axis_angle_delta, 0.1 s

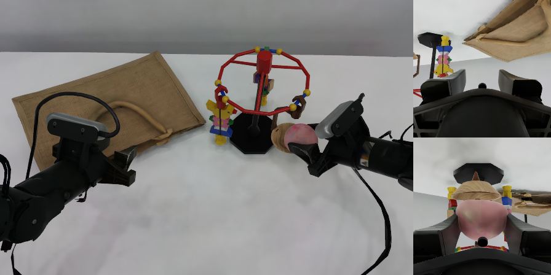R 377 -169 119, 57 63 -53, -74 68 1, 54. L 312 179 184, 77 -30 -56, 36 93 -1, 49. Camera 4 1 698, 54 4 -84, 3 -100 -2

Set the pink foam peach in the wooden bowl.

right position: 1.8 1.0 -0.8; rotation: 0.03 -0.78 -0.62 0.9; gripper: 5.0
left position: 0.0 0.0 0.0; gripper: 5.0
